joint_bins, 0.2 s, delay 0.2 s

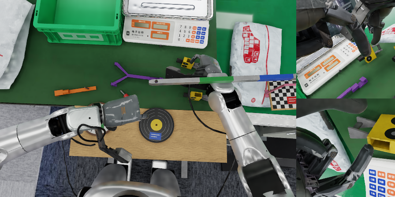R joints -38 -8 35 -63 50 26 17, 506 -152 83, 4 16 -99, 98 -19 0, 38, tips 70 131 112, 68 149 132, 26 100 80, 22 99 84, 8 124 87. L joints -39 24 -70 -97 -62 -15 -12, 296 28 150, 22 -31 -93, -30 88 -36, 67, tips 47 -113 134, 25 -157 151, -11 -109 87, -17 -112 85, -26 -133 88. Camera 209 -22 908, 20 2 -98, 9 -100 0

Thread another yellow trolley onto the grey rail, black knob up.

114 133 128 161 129 115 115 105 128 128 128 128 128 128 128 128 128 128 128 128 128 128 128 128 128 128 128 128 128 128 168 128 129 129 128 128 128 128 128 128 128 128 128 128 128 128
